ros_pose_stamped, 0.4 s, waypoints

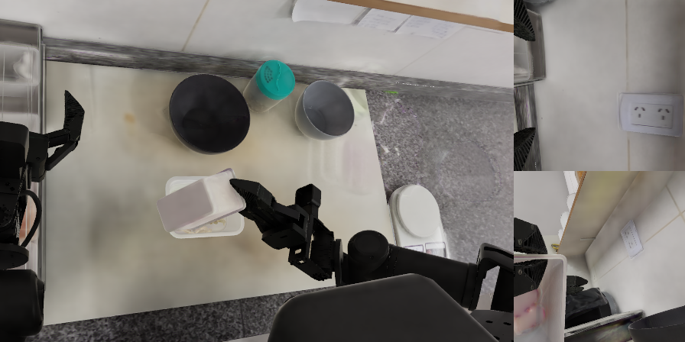R 316 -84 204, 51 81 29, -10 39 -92, 4. L 491 223 208, 96 -14 -24, -14 -99 1, 95. Camera 153 204 894, 24 -43 -87, -12 -90 41
right_pose: {position: {x: 0.3163, y: -0.0843, z: 0.2044}, orientation: {x: -0.542, y: 0.249, z: -0.107, w: 0.796}}
right_gripper: {position: 0.0042}
left_pose: {position: {x: 0.4913, y: 0.2231, z: 0.2081}, orientation: {x: 0.785, y: -0.052, z: 0.615, w: 0.049}}
left_gripper: {position: 0.0946}

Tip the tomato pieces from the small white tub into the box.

right_pose: {position: {x: 0.3185, y: -0.0863, z: 0.2241}, orientation: {x: -0.540, y: 0.249, z: -0.107, w: 0.797}}
right_gripper: {position: 0.0000}
